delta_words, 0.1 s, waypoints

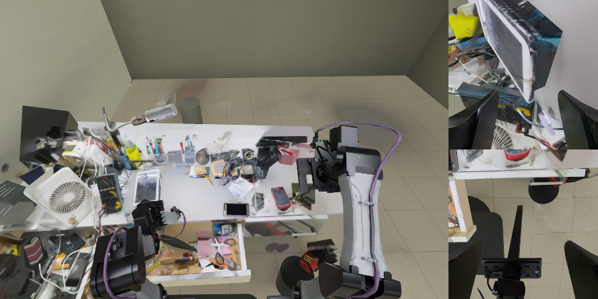R 281 582 371, -2 89 46, 100 1 1, 87. L -346 831 442, -15 46 88, 10 89 -45, 63. Camera 886, -1 73 69, 100 1 0

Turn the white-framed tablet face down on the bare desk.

L left 1 up 9 away 4 tipaway 2 tipleft 1 close 1
